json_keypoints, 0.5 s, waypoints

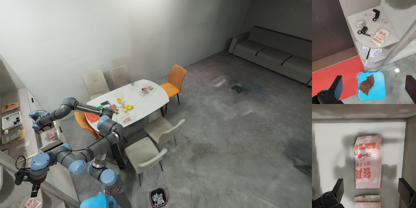R 766 -642 -95, -1 0 -100, -94 -34 1, 79. L 369 353 479, 50 1 -87, -2 -100 -2, 88. Camera -242 836 1470, -21 -68 -70, -96 29 0
{"right": {"points": [767.5, -641.7, 25.1, 812.9, -625.0, -95.5, 719.4, -658.8, -94.3]}, "left": {"points": [309.8, 351.4, 583.1, 368.4, 298.8, 477.8, 370.3, 406.3, 480.0]}}

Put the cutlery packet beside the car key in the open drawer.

{"right": {"points": [758.5, -619.0, 171.8, 806.1, -603.9, 51.8, 710.5, -633.5, 51.9]}, "left": {"points": [302.3, 342.2, 626.8, 360.8, 289.6, 521.5, 362.7, 397.2, 523.7]}}
